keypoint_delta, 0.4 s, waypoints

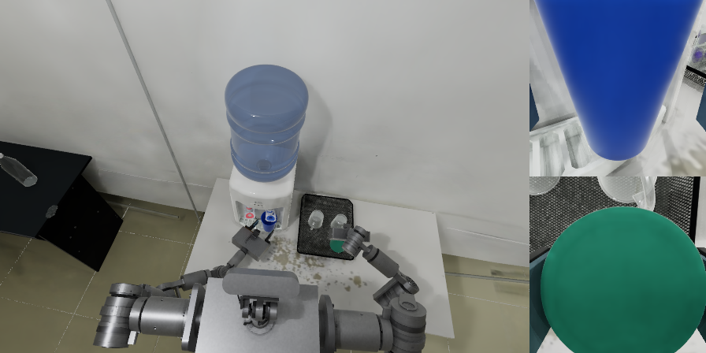R 359 1255 505, 3 95 31, 99 1 -12, 60. L 0 1295 570, 58 18 80, 81 -1 -58, 82. Camera 1386, 0 83 56, 100 0 0

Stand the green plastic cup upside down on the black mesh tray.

R500518499508501498495500501 L511502515504500498497499503
